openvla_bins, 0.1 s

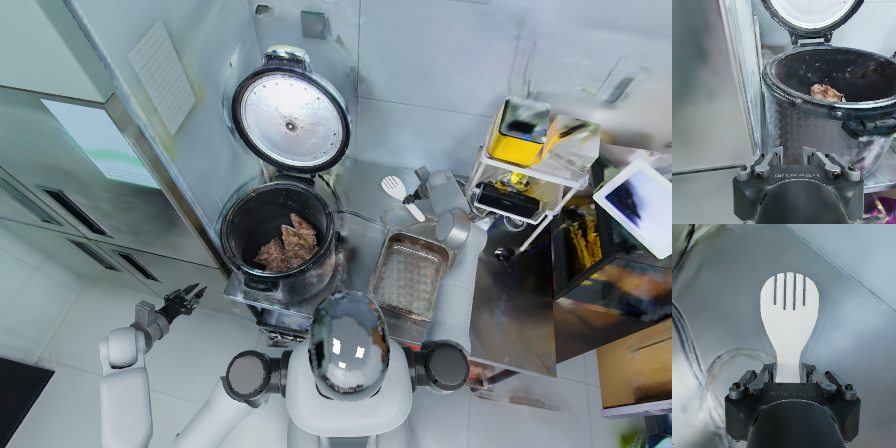R 307 -102 1595, -22 14 97, 84 -47 26, 35. L -428 198 1165, 32 -38 87, 93 31 -21, 28. Camera 1374, -2 -52 -85

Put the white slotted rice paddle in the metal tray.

127 124 117 128 128 130 0 128 128 128 128 128 128 71
